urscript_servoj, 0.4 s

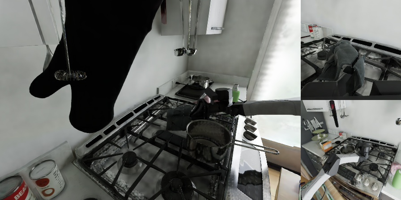R joints -17 151 126 12 -52 -13, 677 -75 97, 80 58 -15, 59 -81 4, 13. Camera 504 547 508, 51 -74 -43, -83 -56 -2
servoj([-0.2986, 2.6372, 2.1941, 0.2032, -0.9047, -0.2284])
rq_move(210)

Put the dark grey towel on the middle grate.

servoj([-0.2998, 2.6847, 2.1927, 0.2261, -0.9170, -0.2380])
rq_move(255)
